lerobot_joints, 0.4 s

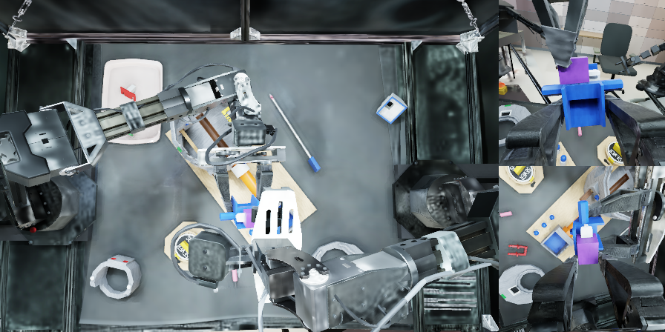R joints 11 14 -33 -17 99 8, -28 -22 322, 27 20 -94, 96 -4 26, 23. L joints 25 33 -16 -82 110 99, -11 4 273, -100 -4 -3, -5 98 17, 40. Camera 7 6 846, 10 -2 -99, 0 -100 2
{"right_j1.pos": 11.4, "right_j2.pos": 13.5, "right_j3.pos": -32.9, "right_j4.pos": -17.4, "right_j5.pos": 99.4, "right_j6.pos": 8.0, "right_grip.pos": 37, "left_j1.pos": 24.9, "left_j2.pos": 33.1, "left_j3.pos": -16.1, "left_j4.pos": -81.9, "left_j5.pos": 109.5, "left_j6.pos": 99.0, "left_grip.pos": 64}

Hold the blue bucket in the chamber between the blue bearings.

{"right_j1.pos": 11.2, "right_j2.pos": 15.2, "right_j3.pos": -35.8, "right_j4.pos": -17.3, "right_j5.pos": 100.4, "right_j6.pos": 7.0, "right_grip.pos": 0, "left_j1.pos": 24.9, "left_j2.pos": 33.1, "left_j3.pos": -15.9, "left_j4.pos": -81.9, "left_j5.pos": 109.3, "left_j6.pos": 99.1, "left_grip.pos": 0}
